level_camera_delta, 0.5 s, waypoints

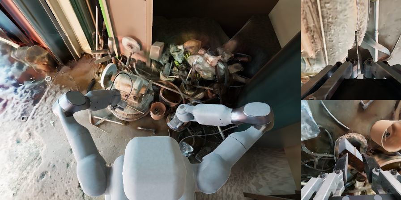R 197 1220 358, -3 99 13, -67 -12 73, 27. L -256 1315 497, -14 98 13, -40 6 -91, 4. Camera 1503, 2 92 40, 100 -2 0

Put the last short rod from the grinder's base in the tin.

R500500500 L562458462503474480496
